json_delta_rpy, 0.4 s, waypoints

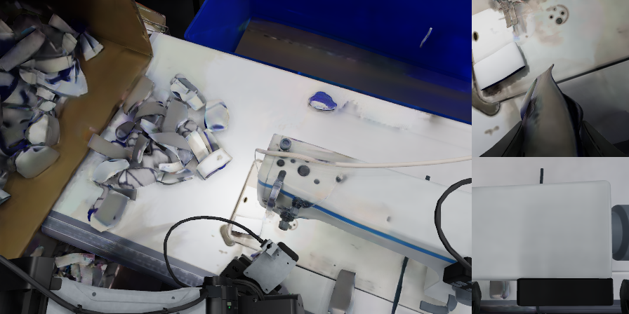R 273 -275 309, 47 0 -89, 1 -100 0, 98. L 179 35 64, 60 -4 -80, -29 -94 -17, 39. Camera 46 27 812, 40 15 -90, 36 -93 0

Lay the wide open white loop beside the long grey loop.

{"right": {"position": {"x": -0.1, "y": 0.0, "z": 0.2}}, "left": {"position": {"x": 8.1, "y": -69.5, "z": 5.2}, "rotation": {"roll": 0.5, "pitch": 2.2, "yaw": 11.9}, "grip": 0.36}}
